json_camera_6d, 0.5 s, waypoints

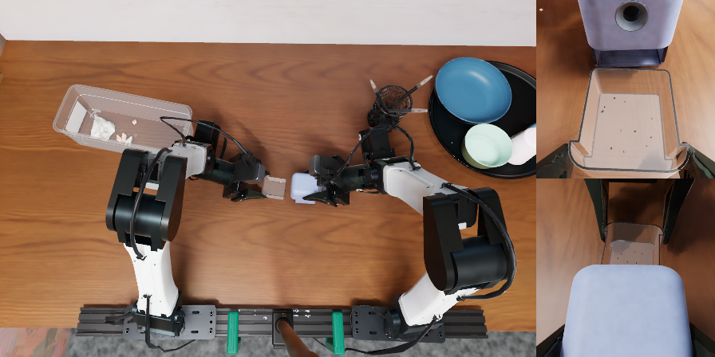R 97 18 880, -83 15 54, 6 -94 35, 57. L -13 18 918, 85 28 45, -12 93 -34, 56. Camera 895, 1 -33 -94
{"right": {"position": [0.097, 0.018, 0.880], "rotation": [-0.560, -0.322, -0.763, 0.062, -0.935, 0.349], "gripper": 0.057}, "left": {"position": [-0.013, 0.018, 0.918], "rotation": [0.518, -0.232, -0.823, -0.125, 0.932, -0.341], "gripper": 0.056}}

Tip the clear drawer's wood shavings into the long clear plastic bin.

{"right": {"position": [0.097, 0.018, 0.880], "rotation": [-0.561, -0.323, -0.763, 0.062, -0.935, 0.350], "gripper": 0.016}, "left": {"position": [-0.003, 0.021, 0.919], "rotation": [0.517, -0.243, -0.821, -0.127, 0.926, -0.354], "gripper": 0.015}}
